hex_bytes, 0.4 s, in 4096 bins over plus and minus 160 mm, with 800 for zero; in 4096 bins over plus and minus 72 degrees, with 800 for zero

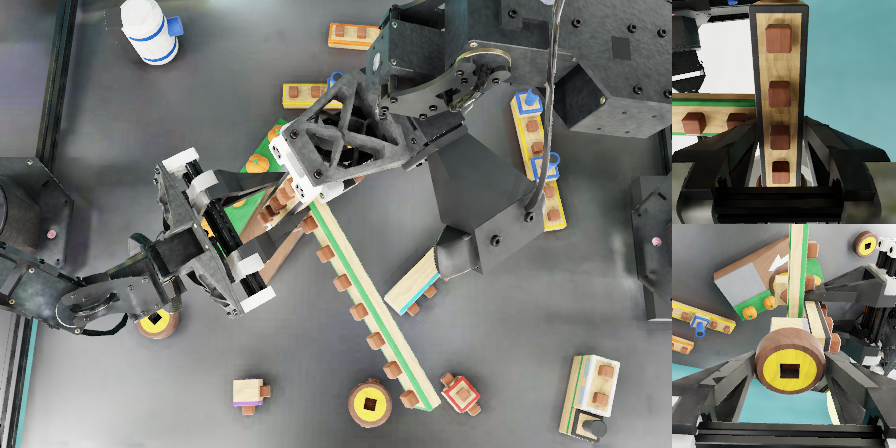R -14 451 172, -36 93 2, -78 -29 -55, 51. L -69 532 161, 79 31 52, -48 -20 85, 31. Camera 774, -4 97 25, 100 4 0

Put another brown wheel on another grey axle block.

80280683B806807803D867D280B7FB8027F6800FFF
